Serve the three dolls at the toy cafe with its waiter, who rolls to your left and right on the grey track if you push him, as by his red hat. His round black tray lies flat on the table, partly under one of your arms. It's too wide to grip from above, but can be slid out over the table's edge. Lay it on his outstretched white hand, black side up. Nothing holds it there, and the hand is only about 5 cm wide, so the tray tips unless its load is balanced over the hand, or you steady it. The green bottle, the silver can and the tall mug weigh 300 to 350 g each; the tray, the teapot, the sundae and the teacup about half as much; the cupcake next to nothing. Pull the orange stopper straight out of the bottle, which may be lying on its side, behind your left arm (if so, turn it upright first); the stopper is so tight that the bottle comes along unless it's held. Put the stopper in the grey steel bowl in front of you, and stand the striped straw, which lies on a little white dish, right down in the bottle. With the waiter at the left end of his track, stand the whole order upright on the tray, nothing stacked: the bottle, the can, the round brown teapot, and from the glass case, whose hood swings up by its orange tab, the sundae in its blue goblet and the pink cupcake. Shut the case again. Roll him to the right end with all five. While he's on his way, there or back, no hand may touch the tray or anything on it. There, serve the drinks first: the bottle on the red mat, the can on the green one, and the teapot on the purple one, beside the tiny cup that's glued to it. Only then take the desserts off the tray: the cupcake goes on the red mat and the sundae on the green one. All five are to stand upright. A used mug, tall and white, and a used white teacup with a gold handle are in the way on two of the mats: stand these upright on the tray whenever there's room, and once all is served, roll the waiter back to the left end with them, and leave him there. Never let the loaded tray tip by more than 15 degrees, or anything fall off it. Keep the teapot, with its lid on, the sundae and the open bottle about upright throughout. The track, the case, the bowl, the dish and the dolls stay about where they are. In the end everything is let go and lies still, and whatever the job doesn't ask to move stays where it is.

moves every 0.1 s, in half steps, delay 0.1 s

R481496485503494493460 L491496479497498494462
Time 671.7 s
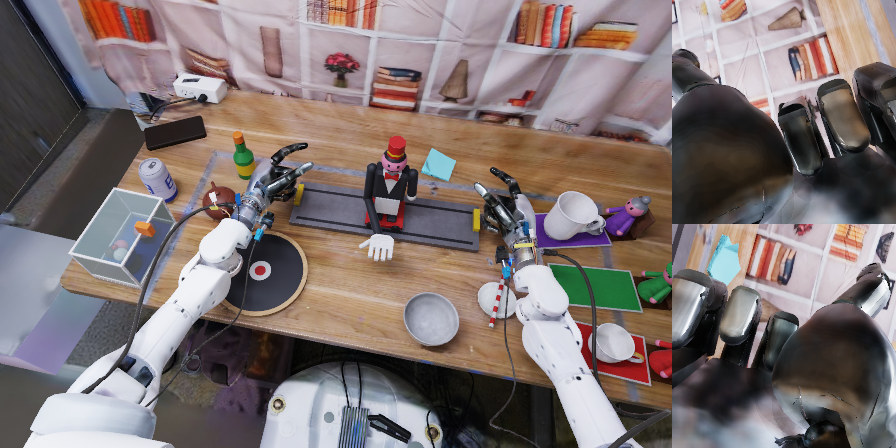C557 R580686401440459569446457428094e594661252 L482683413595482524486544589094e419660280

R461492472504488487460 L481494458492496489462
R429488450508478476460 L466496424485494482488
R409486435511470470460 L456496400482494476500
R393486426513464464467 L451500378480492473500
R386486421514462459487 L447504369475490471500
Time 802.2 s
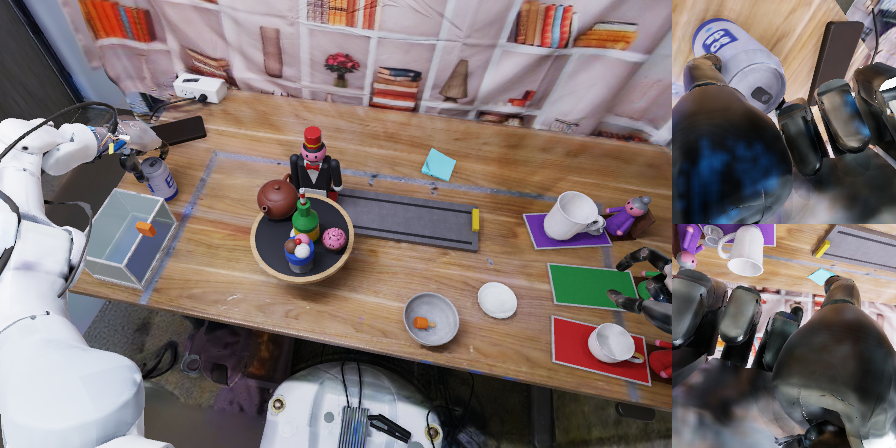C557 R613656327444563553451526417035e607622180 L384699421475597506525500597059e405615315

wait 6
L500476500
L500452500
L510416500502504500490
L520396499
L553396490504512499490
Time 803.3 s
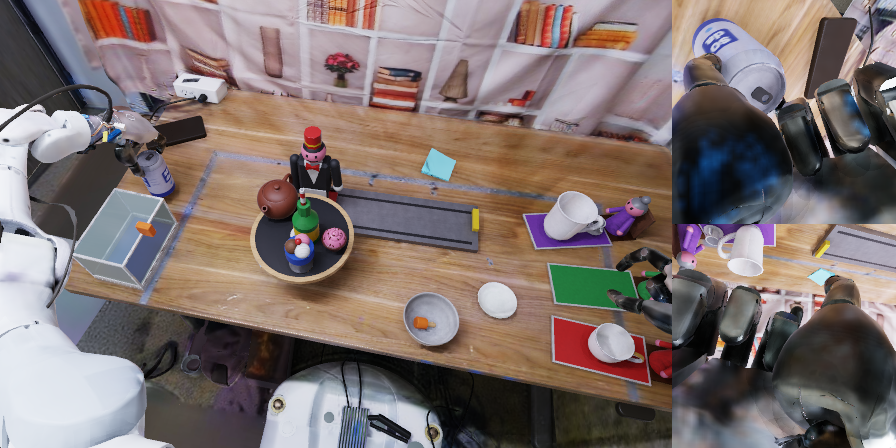C557 R613656327444563553451526417035e607622180 L386689419476597504526502597059e401616310

L576406480504516501490
L591416472502520502490
L590418470502520502490
L591416472504518501490
L595416473504518501490e485492484
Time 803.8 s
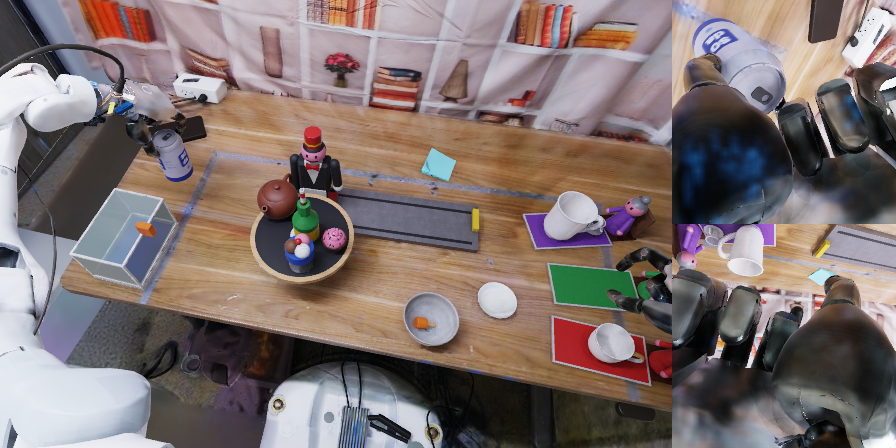C557 R613656327444563553451526417035e607622180 L407667413477597508539502592059e396619302

L597422473502520502490e489486492
L596430469501520504490
L607436469502522502490
L613436470504522499490
L616448468504522499490
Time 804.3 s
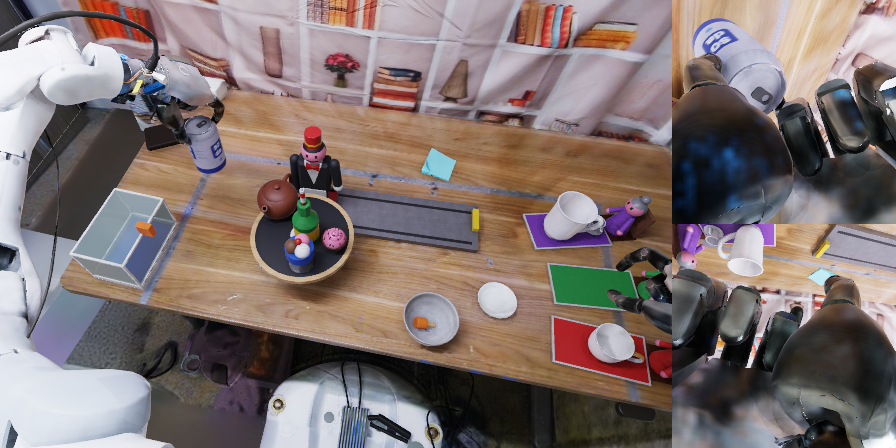C557 R613656327444563553451526417035e607622180 L432650405478597512554502584059e395618301

L620456467502524500490
L624470464502524500490
L626478466504524499490e516494522
L628490462502526500490e516494522
L625496460502526502490
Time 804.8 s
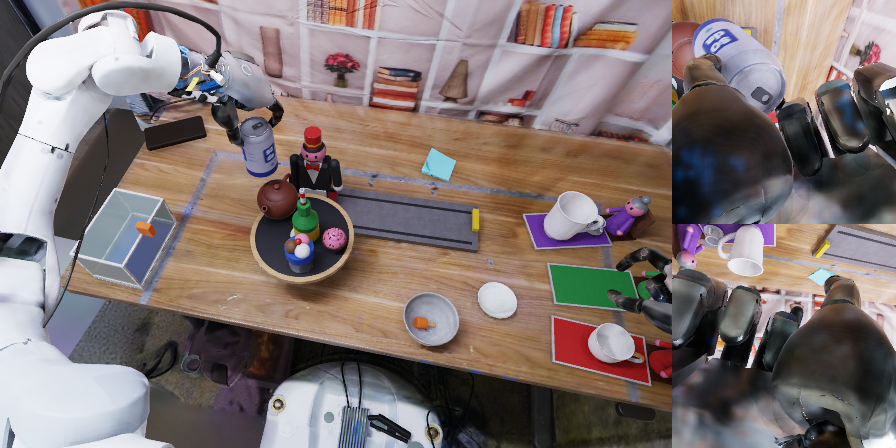C557 R613656327444563553451526417035e607622180 L462643396482597517570501572059e399620306

L622510463502524500490
L620520463502522498490
L583554475500516500490e522522509
L554582483500510500490e509528493
L519584491
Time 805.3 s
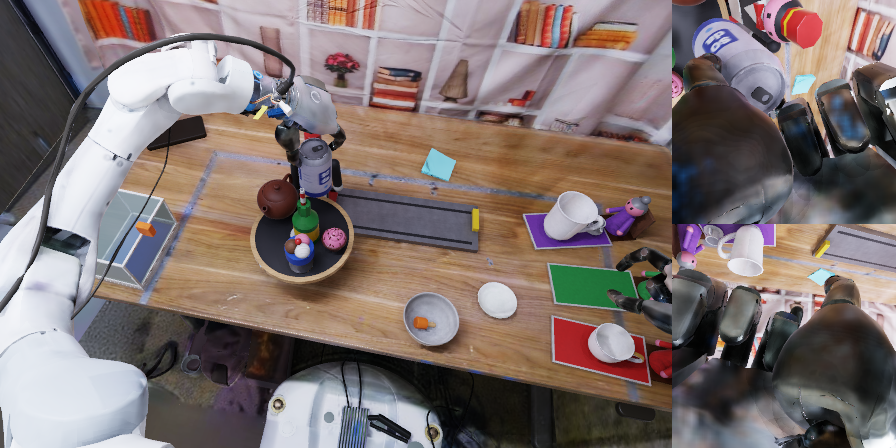C557 R613656327444563553451526417035e607622180 L487651389485597521581500559059e405623311

L508572489
L503536493
L501512496
L502496500
L502494502
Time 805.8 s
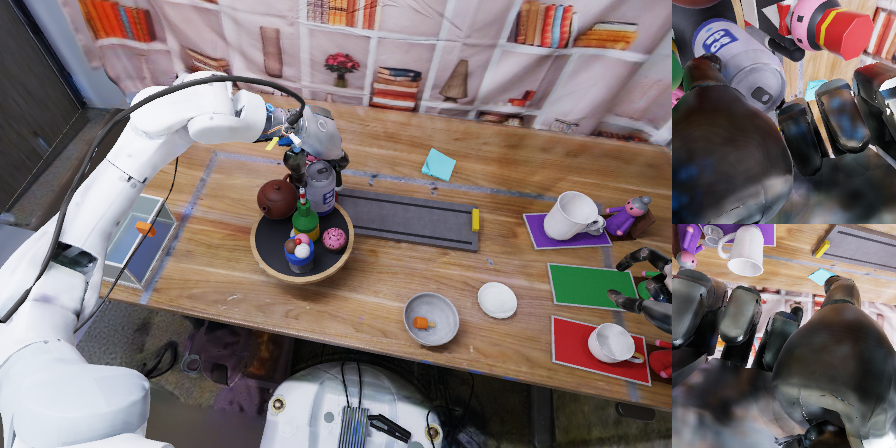C557 R613656327444563553451526417035e607622180 L489663387484597520581501558059e406628308

L502496502
L502496502
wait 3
L500504498
L497510494500502498490
L497516494
L495520497
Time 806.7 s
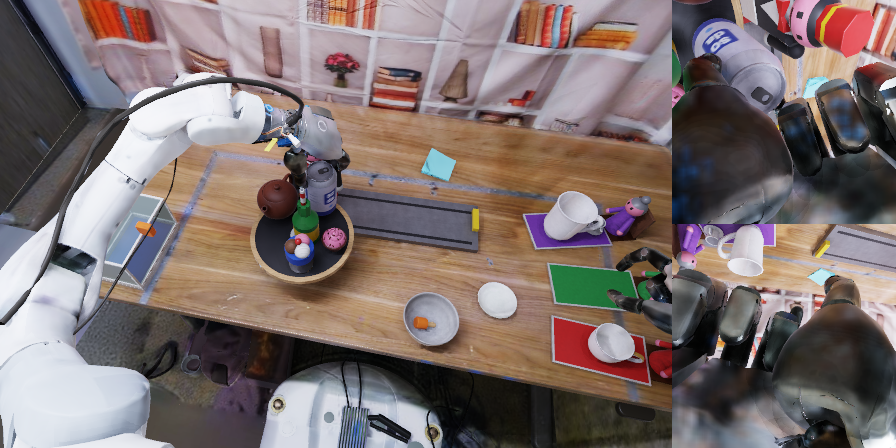C557 R613656327444563553451526417035e607622180 L489663387486597521582500557059e405628307

L496520499
L498518498
L498516498
L500510498
L500504500
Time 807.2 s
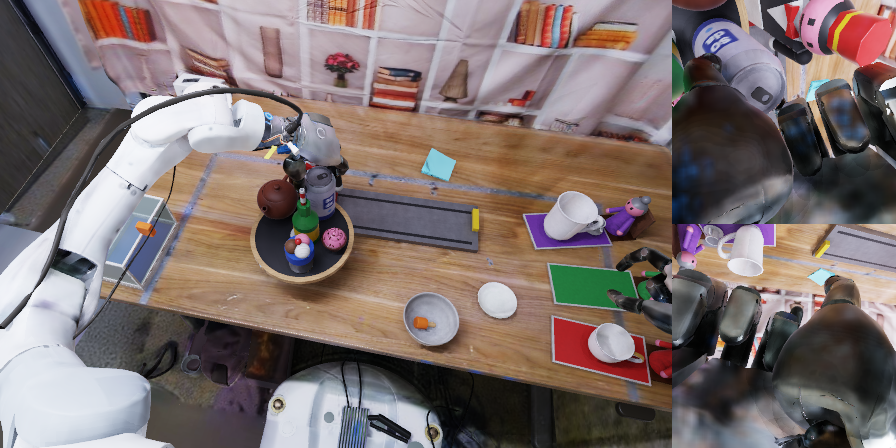C557 R613656327444563553451526417035e607622180 L489667387486597521582500557059e405629306

hold
hold
hold
L500502500500500500519
L500502500500500500519
L500502498500500500516
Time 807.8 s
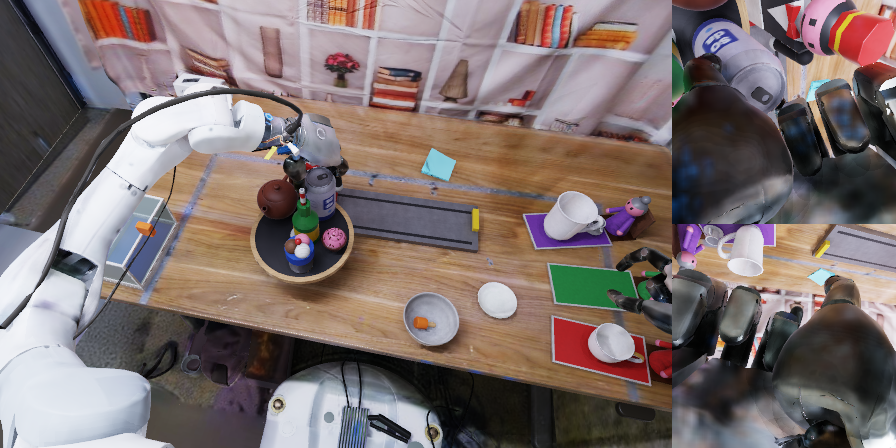C557 R613656327444563553451526417035e607622180 L489667387486597521582500557064e405630306

hold
hold
L498504498
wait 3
L500478500
L500454500
L498416510504498497500
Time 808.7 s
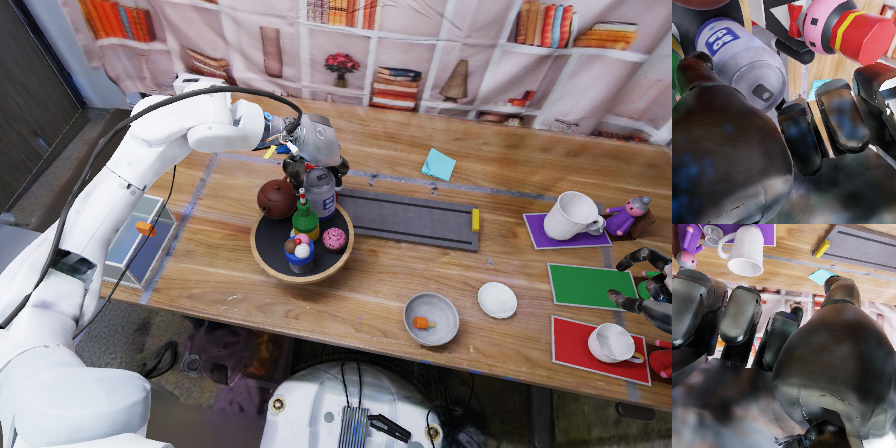C557 R613656327444563553451526417035e607622180 L489665386486597519582501557071e405629306

L493394517505498495500
L469396549508490476500
L450410579510484462500
L424472597511476452500
L419524602510476446500
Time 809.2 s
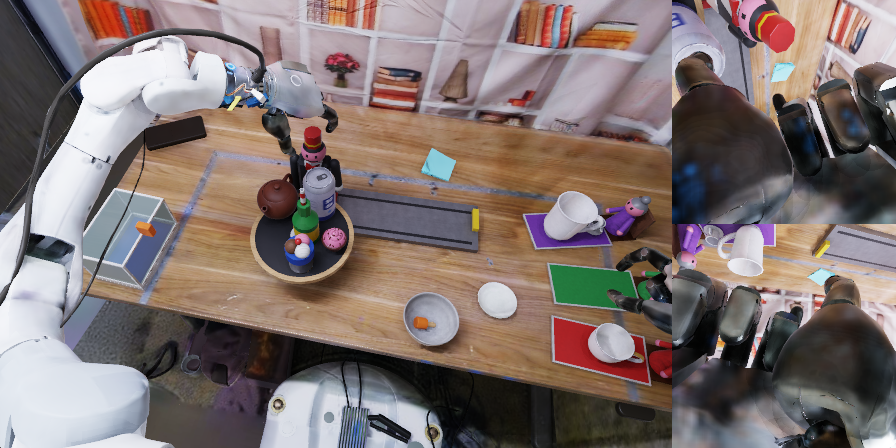C557 R613656327444563553451526417035e607622180 L483643397504597526576481562071e402624307

L429578578503480455500
L446596559501484465500
L486578525499492480500
L510556500497496492500
L516522496
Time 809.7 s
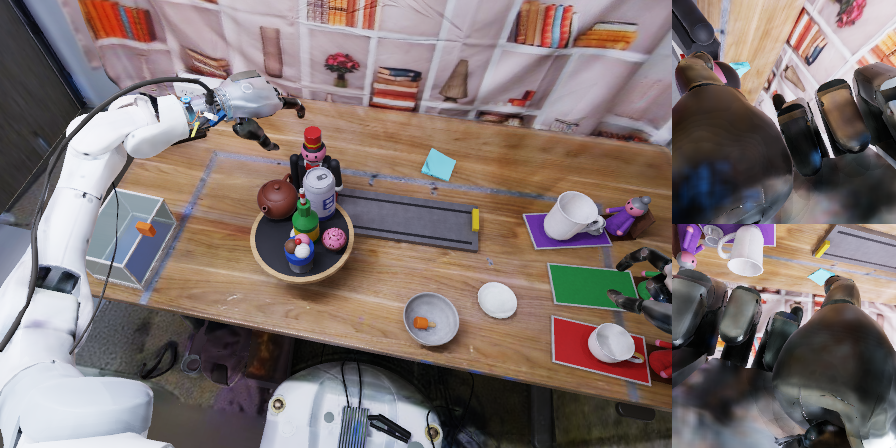C557 R613656327444563553451526417035e607622180 L471658413527591532558458570071e403634301

L508508497
hold
hold
L502500500500500500460
L502500500500500500460
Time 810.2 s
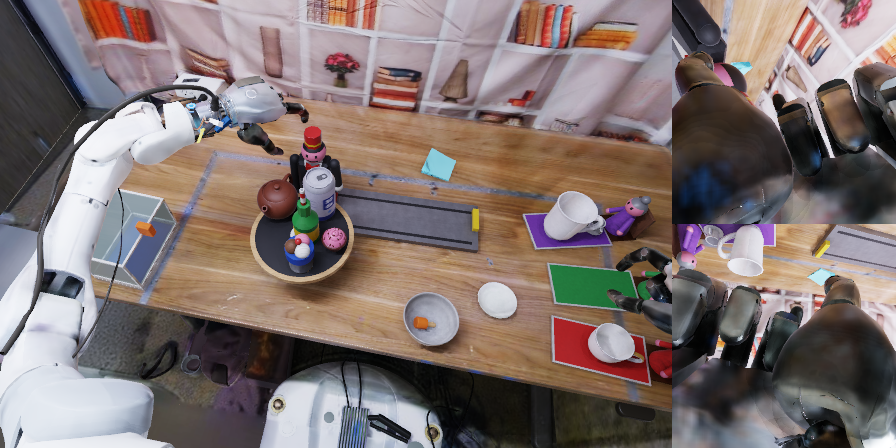C557 R613656327444563553451526417035e607622180 L473660412528591532558458570071e404635300

L502500500500500500460
L500500500500500500470
L500500500500500500491
hold
hold
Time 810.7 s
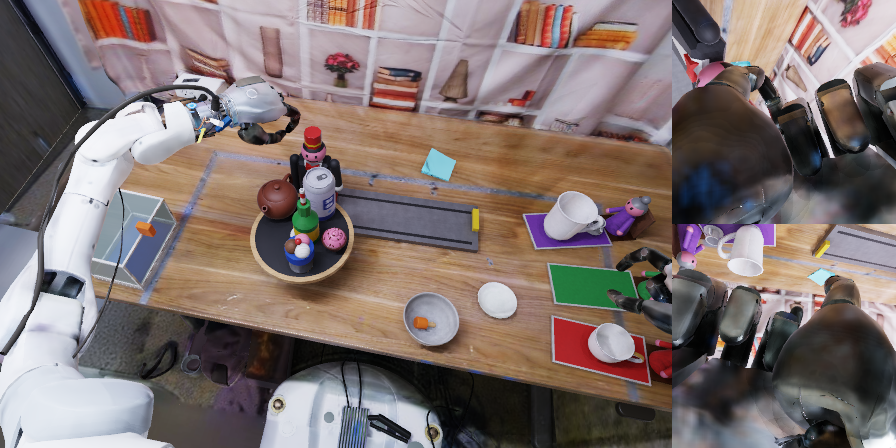C557 R613656327444563553451526417035e607622180 L473660412528591532558458570000e404635300

hold
L512500498
L523500494
L531500491
L531500491
L531500491
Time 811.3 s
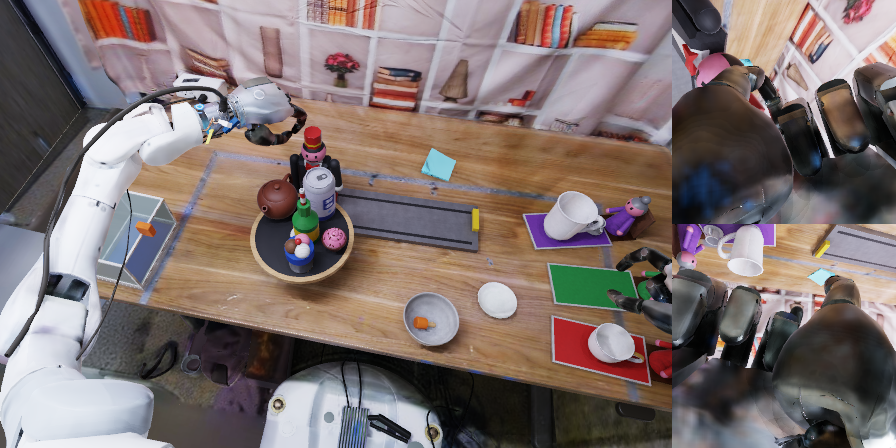C557 R613656327444563553451526417035e607622180 L477660411527591532558458570000e405637300

L533500491
L539500490
L548502486
L566502482
L576502480
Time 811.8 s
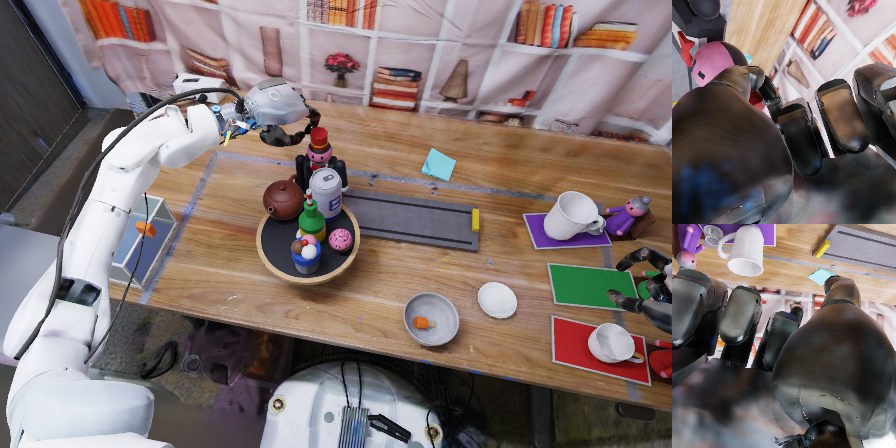C557 R613656327444563553451526417035e607622180 L484660411527591533557458571000e408640299

L587502476
L593502475
L599502474
L599502474500506500500
L599502474500506500500
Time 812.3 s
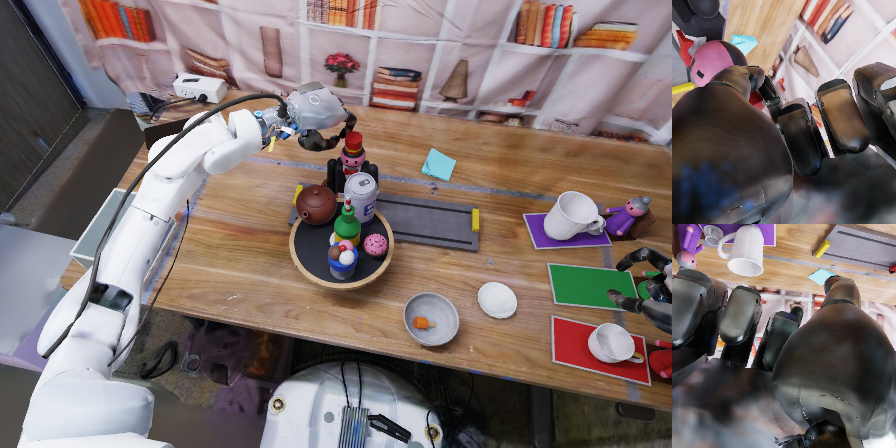C557 R613656327444563553451526417035e607622180 L503660408527591533556457571000e415645301

L597502475
L597502473
L597502473
L597502473
L599502472
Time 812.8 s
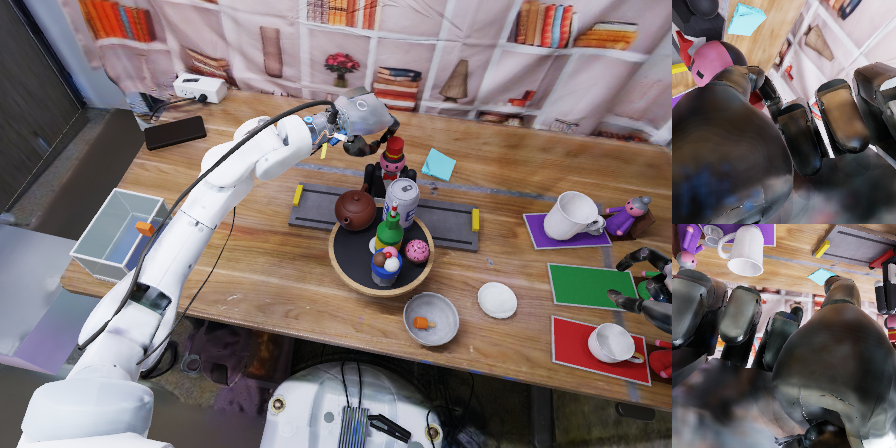C557 R613656327444563553451526417035e607622180 L524660405527590533557457570000e426649303

L599502472
L599502472
L597502473e547498515
L597502473e547496517
L589504474
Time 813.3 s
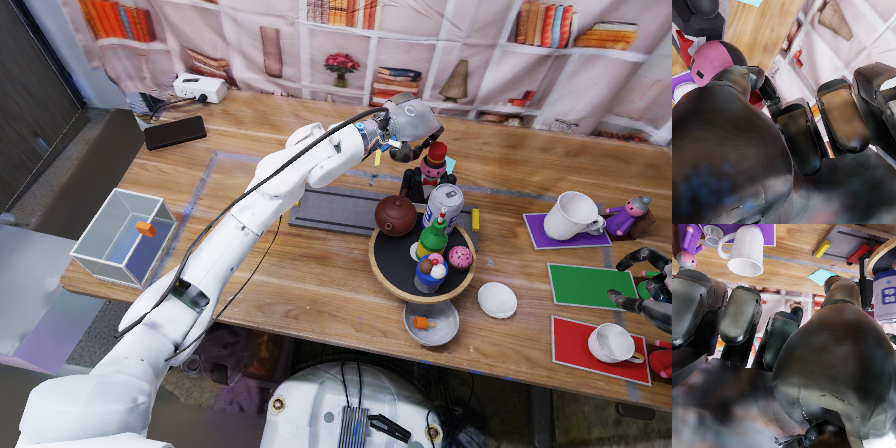C557 R613656327444563553451526417035e607622180 L545660401527590533557457571000e438651306

L583502475
L569502477
L559502479
L548502480
L544502481
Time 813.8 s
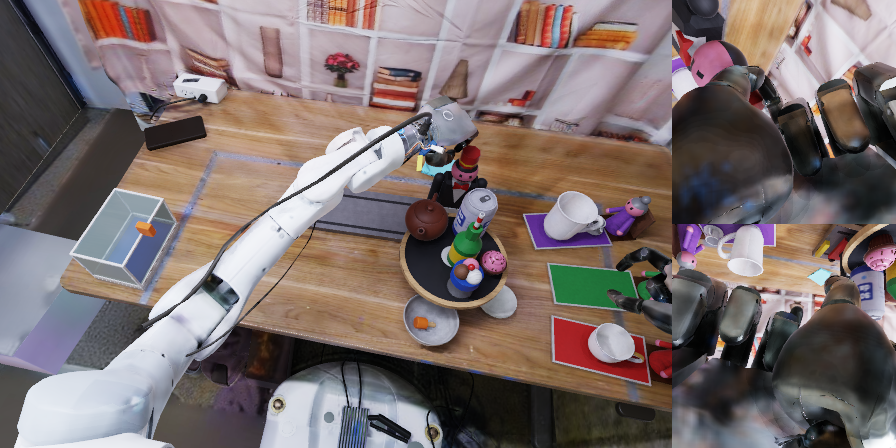C557 R613656327444563553451526417035e607622180 L559660399527590533557457570000e447650308

L540502482
L540502482
L530502483
L520502485
L518504483
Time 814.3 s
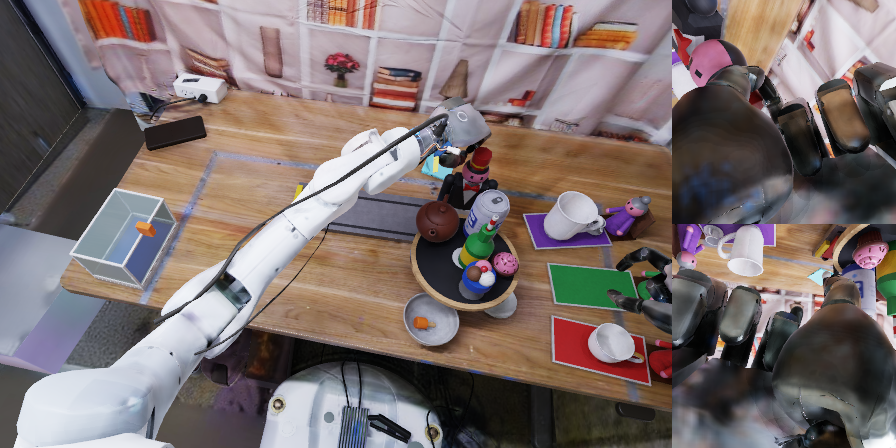C557 R613656327444563553451526417035e607622181 L565660398527590533557457571000e451649309

L516504483
L516502483
L516502483
L516504483
L516504483
L516502483
L516502483
L516504483
L516504483
L516502483
R485500519495490495540 L496496486500506500540
R469500537492482489540 L474490490500506500540
R448494569489470479536 L458462492500502498540
R435496587484464474521 L449436500500498498524
